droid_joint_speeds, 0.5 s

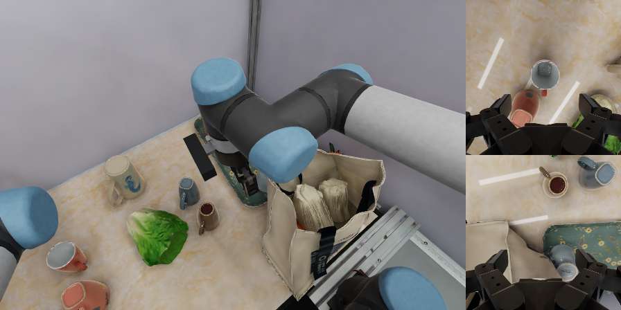R joints -178 -101 114 -101 -98 -78, 389 -192 252, -3 -13 -99, 99 -17 -1, 85. L joints -200 -82 100 -109 -90 -50, 548 251 217, 0 0 -100, 51 -86 0, 85. Camera 150 1 757, 48 -35 -81, -60 -80 0

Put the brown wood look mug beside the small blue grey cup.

[0.00, 0.00, 0.00, 0.00, 0.00, 0.00, 0.00, 0.00, 0.00, 0.00, 0.00, 0.00, 0.00, 0.00]
